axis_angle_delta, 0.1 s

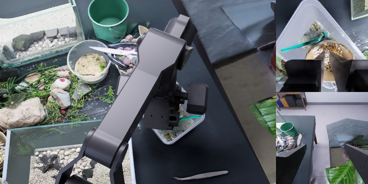R 355 -307 281, 77 0 -64, -1 -100 0, 86. L 328 -49 59, -1 -7 -100, 50 86 -7, 7. Camera 90 96 718, 40 -15 -91, -35 -94 0

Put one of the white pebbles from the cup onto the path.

right position: 0.0 0.0 0.0; rotation: 0.60 -0.64 -0.49 0.1; gripper: 8.6
left position: 0.1 0.5 1.5; rotation: -0.62 -0.78 0.00 0.8; gripper: 0.5
